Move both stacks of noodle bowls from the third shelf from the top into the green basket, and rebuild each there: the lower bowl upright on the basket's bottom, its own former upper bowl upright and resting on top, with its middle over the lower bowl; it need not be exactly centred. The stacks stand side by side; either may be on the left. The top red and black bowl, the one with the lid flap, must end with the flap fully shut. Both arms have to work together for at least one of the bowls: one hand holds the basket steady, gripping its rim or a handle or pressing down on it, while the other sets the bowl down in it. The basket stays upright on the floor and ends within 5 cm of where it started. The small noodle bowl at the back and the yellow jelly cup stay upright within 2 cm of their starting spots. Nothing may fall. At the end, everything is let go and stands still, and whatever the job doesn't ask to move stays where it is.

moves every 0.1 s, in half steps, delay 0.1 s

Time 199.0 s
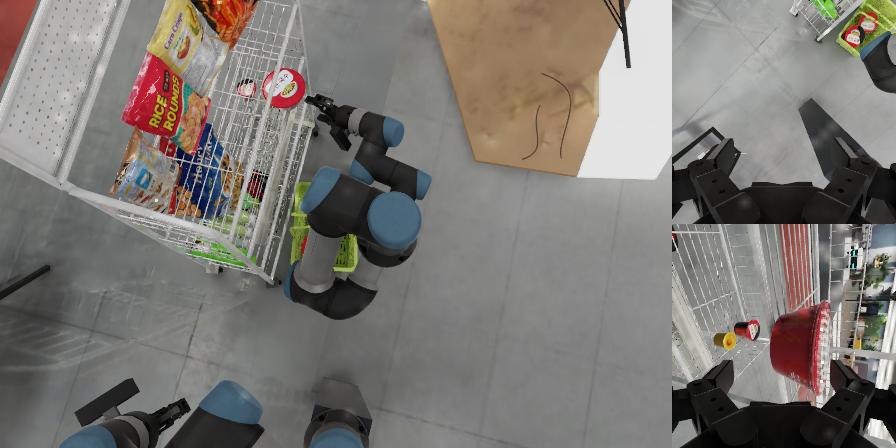C578 R476875421422543545463410522084 L417756212500600500584500554085

R435522550
R422518551
R423512544
R445508528
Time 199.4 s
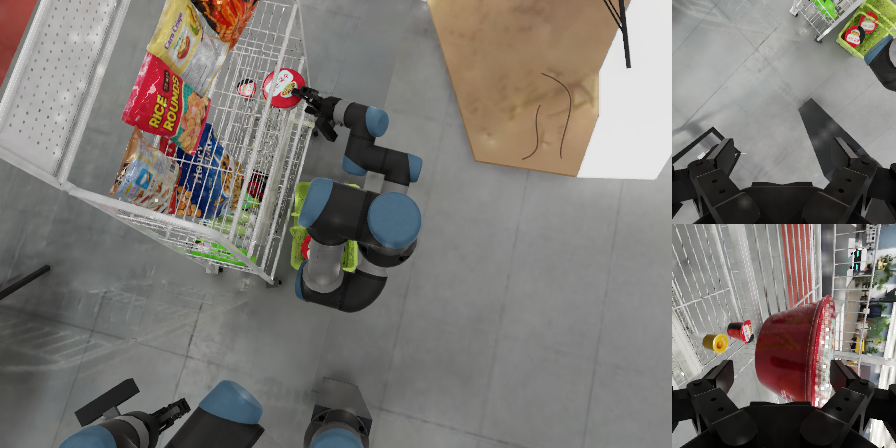C578 R464878430422544544461410522084 L417756212500600500584500554085

R473504514
R493504503
R498504501
R498504501
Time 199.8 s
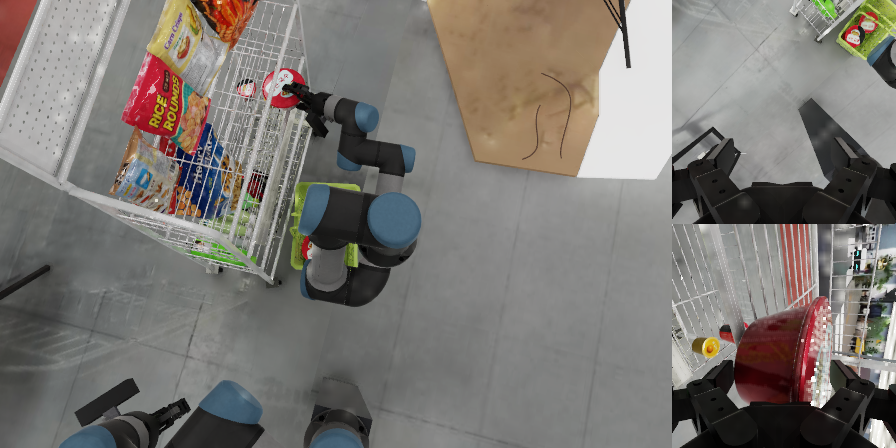C578 R460878431422545544461410522084 L417756212500600500584500554085

R498504501
R500504500
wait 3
R500502500501500502473
R500502500501500502473
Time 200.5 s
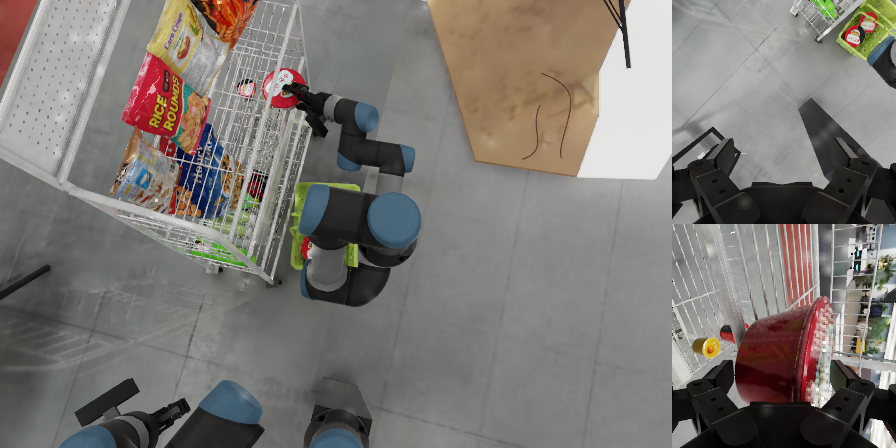C578 R460878431422544544461410522082 L417756212500600500584500554085

R500502500501500502476
R500502500500500500485
R500502500500500500485
R502502499498500501485
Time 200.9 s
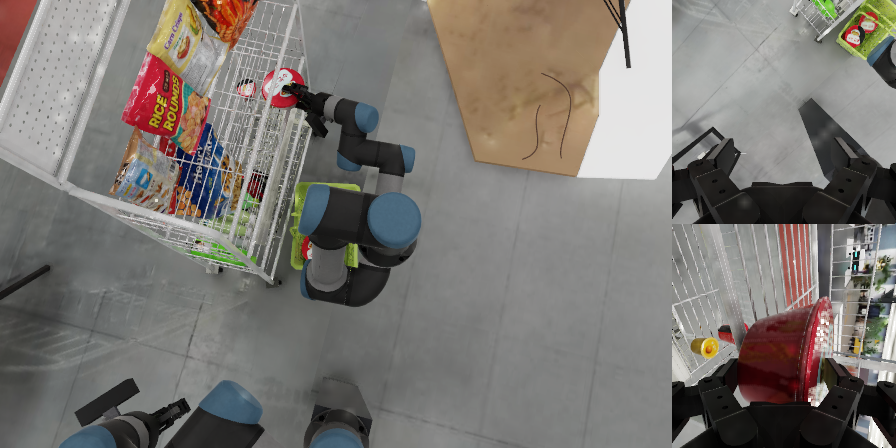C578 R460878431422544544462410521073 L417756212500600500584500554085

hold
hold
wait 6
R506500498
R518498492
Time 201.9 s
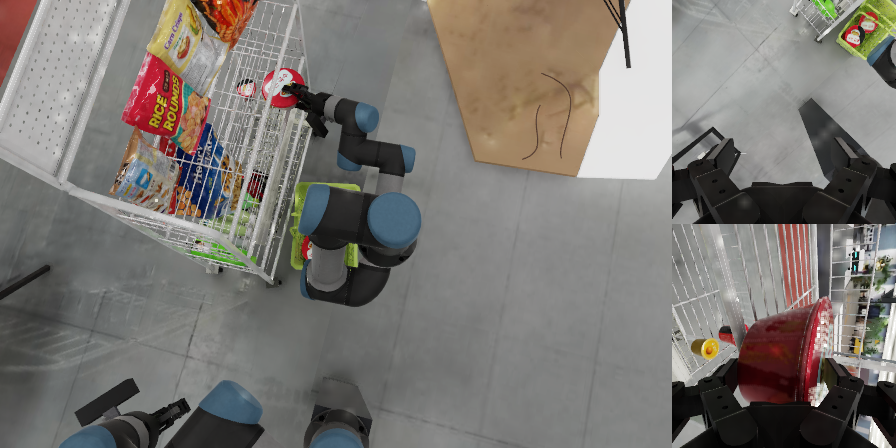C578 R460878431421544544462410522073 L417756212500600500584500554085

R537494484499500498490
R553488472
R561480465
R562472458501500502490
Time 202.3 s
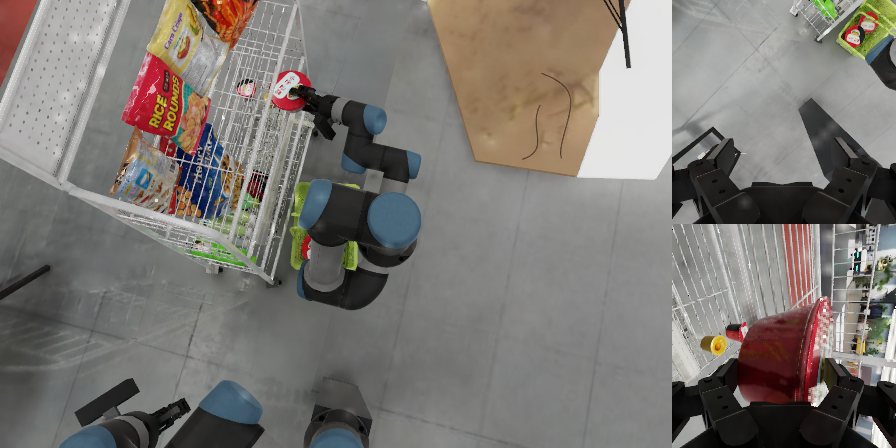C578 R469877427422545543461411522073 L417756212500600500584500554085

R559464455504502505490
R554458455505504507490
R547456458507504506490
R537460464507504506490
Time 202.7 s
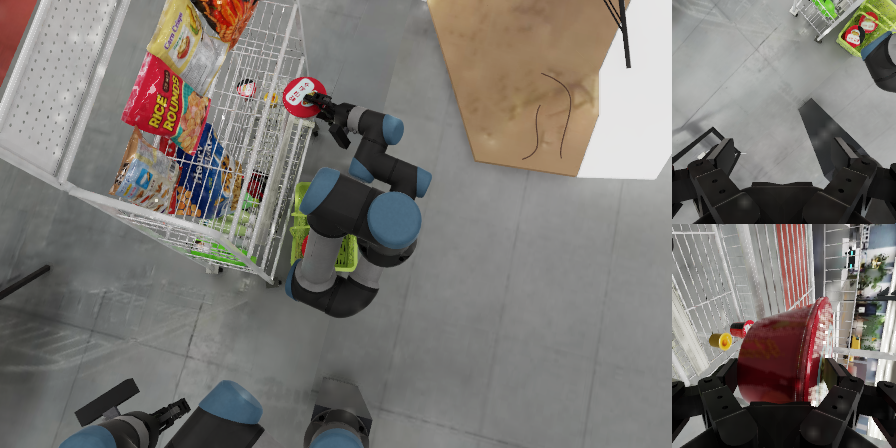C578 R480870418421541546465409521073 L417756212500600500584500554085

R525466472507504506490
R514476483504504505490
R505486491
R501494497
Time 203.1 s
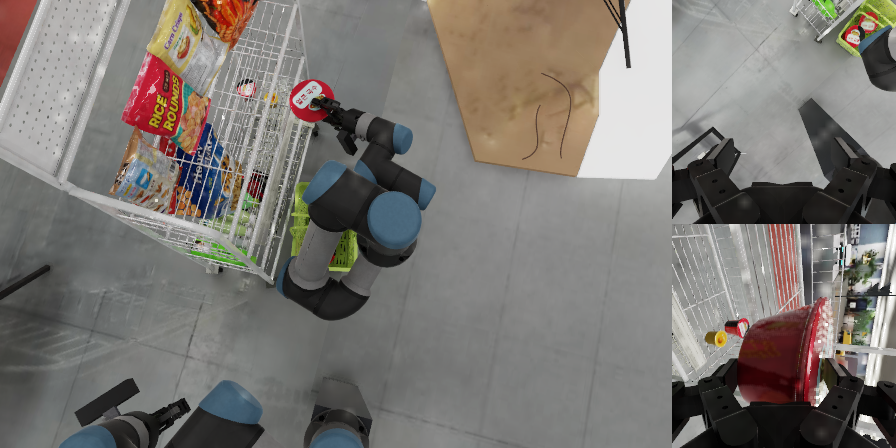C578 R482866415421538548468408520073 L417756212500600500584500554085

R500496500
R500494500
R500494500
R500496500
R500496500
R500496500
R501496502
R501496502
R500496500
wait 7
R506520504500498496490
R520580506501494482490
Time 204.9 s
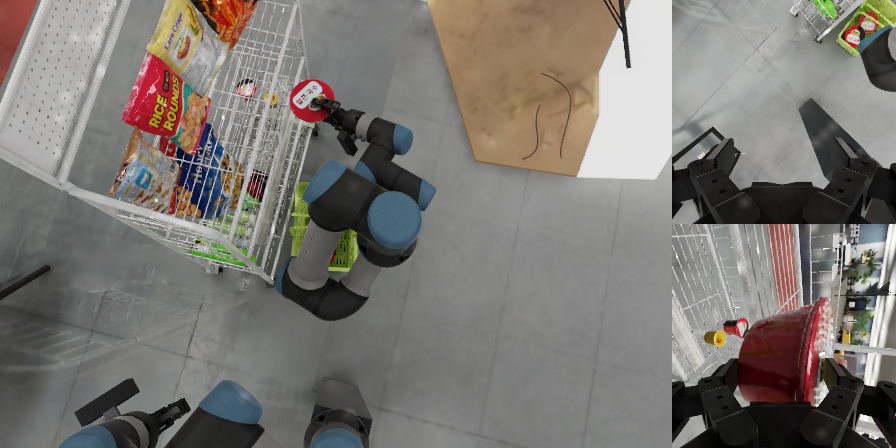C578 R482866415421538548467408519073 L417756212500600500584500554085

R540662507501486467490
R554732498500478454490
R559772481498470451490
R558780462496464450490
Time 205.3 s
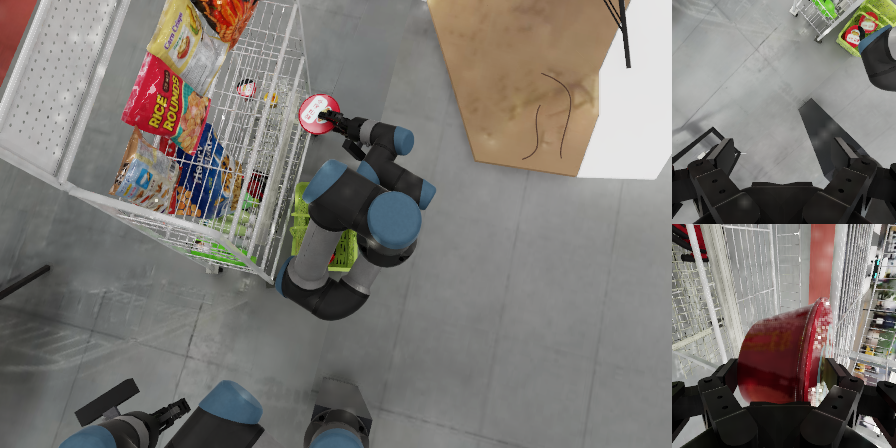C578 R491903415428557539443419514073 L417756212500600500584500554085

R550758445496464456490
R538708442496468465490
R522634455497478477490
R510562478498488490490
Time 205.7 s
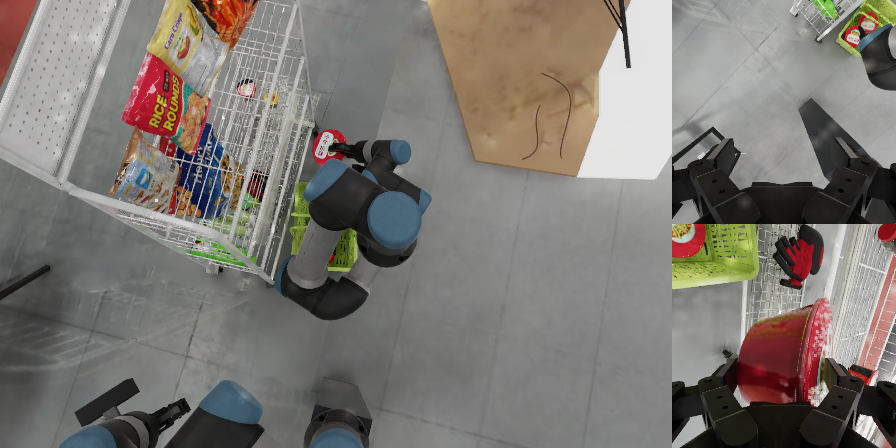C578 R499943405437575523424436501073 L417756212500600500584500554085

R501518493
R499504498
R499504498
R499504498
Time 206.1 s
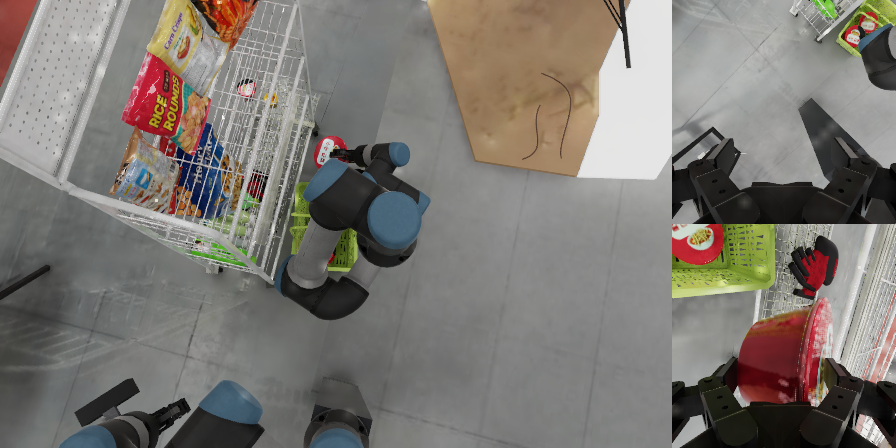C578 R499944405438575522423436500073 L417756212500600500584500554085

R499504498
R496514495497494499490
R486542482494480496490
R471578463491458493490
R462606442485438491490
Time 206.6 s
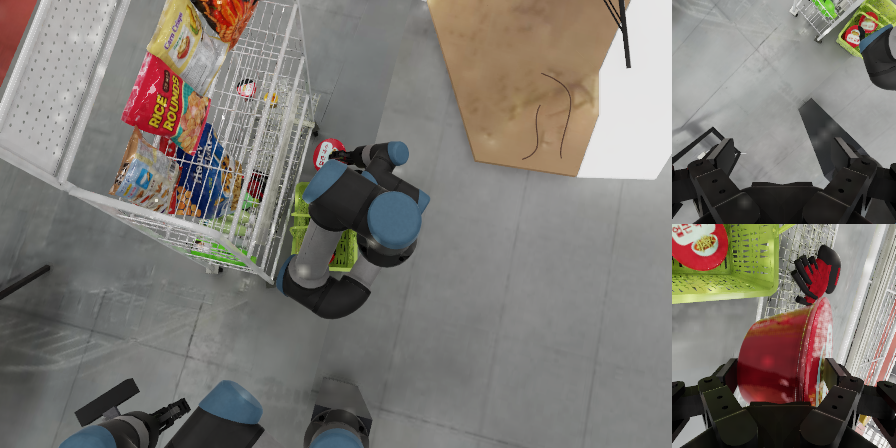C578 R495954400437577508422438490073 L417756212500600500584500554085

R458616429484422494490
R460612419483414496490
R467598419485414500490
R476576425484420503490
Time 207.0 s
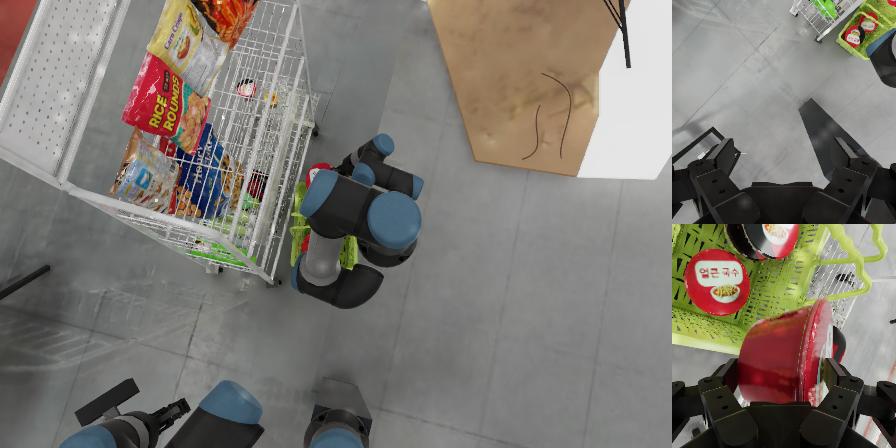C578 R489972387443578473432437462073 L417756212500600500584500554085

R485552441487436506490
R492528462492458506490
R497512484497482503490
hold
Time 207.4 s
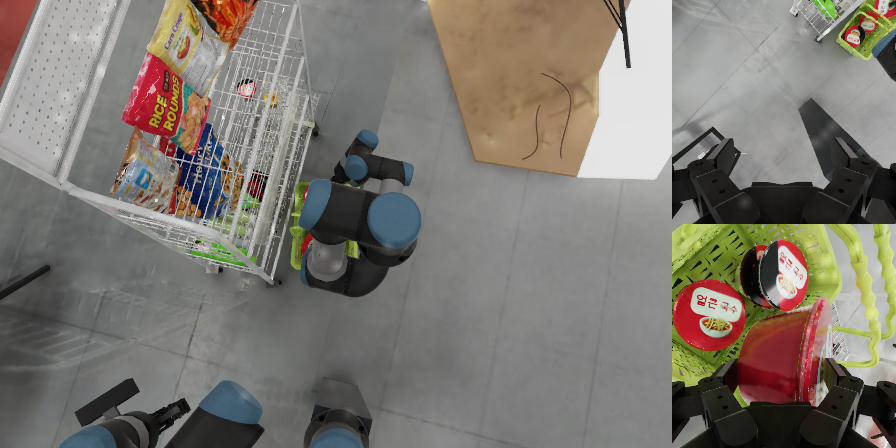C578 R487979379452573452448432448073 L417756212500600500584500554085

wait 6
L500500504
L500498520500504500500
L499496544500510500500
L500494570501516502500
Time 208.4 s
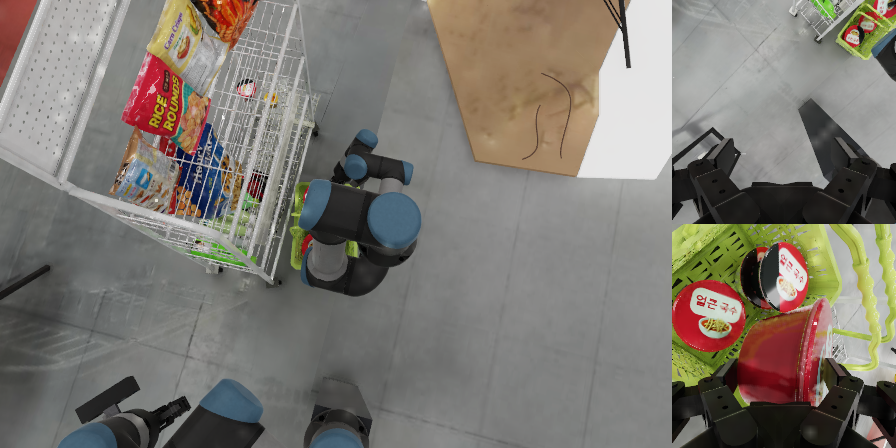C578 R487979379452574452448432448073 L418755216500600500586500551085

L503494592501522502500
L511492615503526503500
L521492635503532501500
L538490652503534503500
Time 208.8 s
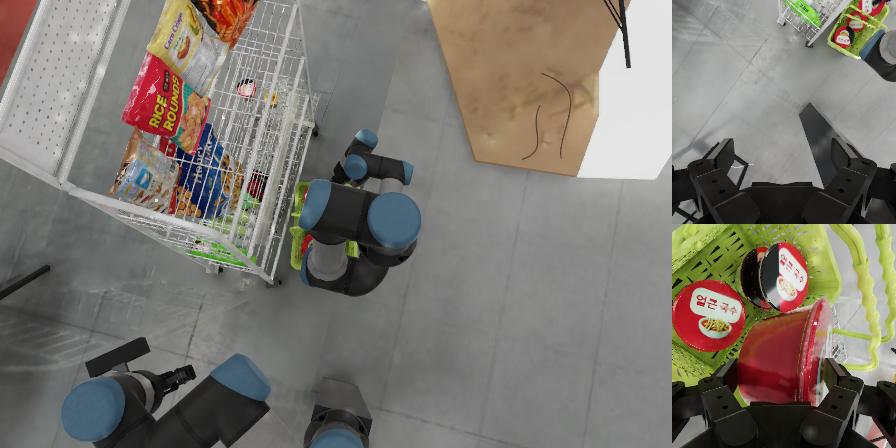C578 R487979379452574452448432448073 L420754237499600501593501536085

L555490666503538501500
L577490678505540502500
L602492685504544500500
L629494686505546502500
